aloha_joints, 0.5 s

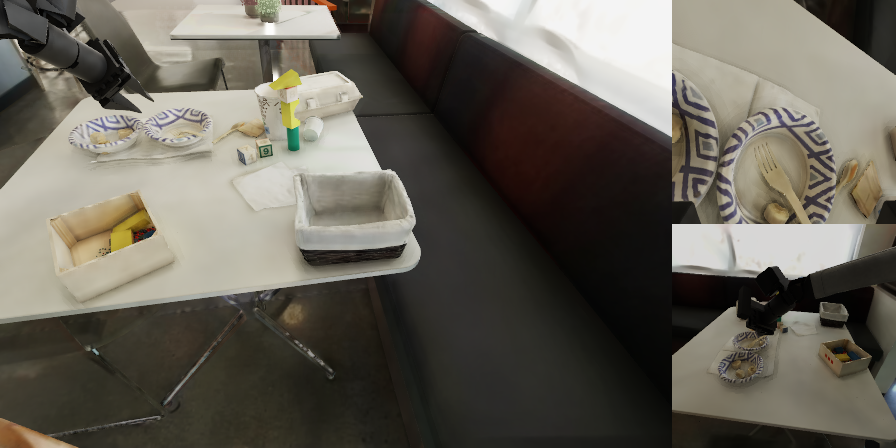R joints 6 140 118 -20 2 -45, 632 30 112, 74 4 -67, 53 -65 54, 34. Camera 102 -530 410, 70 18 -69, 28 -96 3
[0.106, 2.444, 2.062, -0.350, 0.037, -0.787, 0.46]

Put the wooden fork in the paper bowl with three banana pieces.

[0.030, 2.384, 2.052, -0.455, 0.073, -1.200, 0.46]
